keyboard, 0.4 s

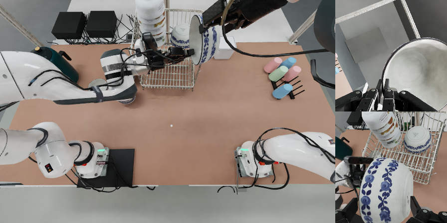R 128 282 365, -43 82 37, 89 32 33, 89. L 88 404 404, 98 -19 9, -14 -90 -41, 8. Camera 936, -1 93 36, 100 2 0

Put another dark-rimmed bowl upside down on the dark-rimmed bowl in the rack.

R> r1 x39 L> f1 x8
